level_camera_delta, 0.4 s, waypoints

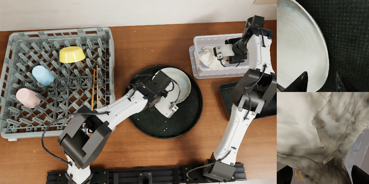R 426 832 519, -2 96 28, -16 -28 95, 67. L 78 822 296, 28 91 30, -62 42 -67, 33. Camera 881, -1 93 37, 100 1 0

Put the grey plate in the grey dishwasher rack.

R500430490512506497501 L504532504500499502500
